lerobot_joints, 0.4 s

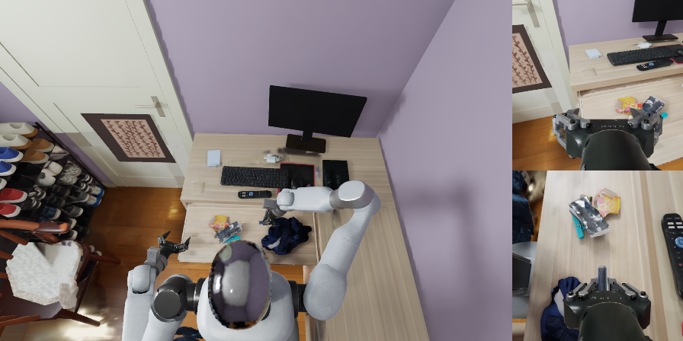R joints 36 64 -110 99 70 -21 -20, 414 -50 85, 0 36 -93, 100 -2 0, 19. L joints 128 -72 -75 -137 -28 31 30, 305 346 202, 80 -20 -57, -25 -97 -2, 102. Camera -100 -45 1422, 53 3 -85, 2 -100 -2
{"right_j1.pos": 35.8, "right_j2.pos": 63.6, "right_j3.pos": -109.6, "right_j4.pos": 98.8, "right_j5.pos": 70.0, "right_j6.pos": -20.9, "right_j7.pos": -19.8, "right_grip.pos": 19, "left_j1.pos": 128.0, "left_j2.pos": -72.5, "left_j3.pos": -75.0, "left_j4.pos": -136.6, "left_j5.pos": -27.5, "left_j6.pos": 30.8, "left_j7.pos": 30.4, "left_grip.pos": 100}

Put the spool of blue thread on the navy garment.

{"right_j1.pos": 37.4, "right_j2.pos": 57.6, "right_j3.pos": -113.7, "right_j4.pos": 97.3, "right_j5.pos": 66.4, "right_j6.pos": -16.8, "right_j7.pos": -23.5, "right_grip.pos": 0, "left_j1.pos": 128.0, "left_j2.pos": -72.5, "left_j3.pos": -75.0, "left_j4.pos": -136.6, "left_j5.pos": -27.5, "left_j6.pos": 30.8, "left_j7.pos": 30.4, "left_grip.pos": 100}
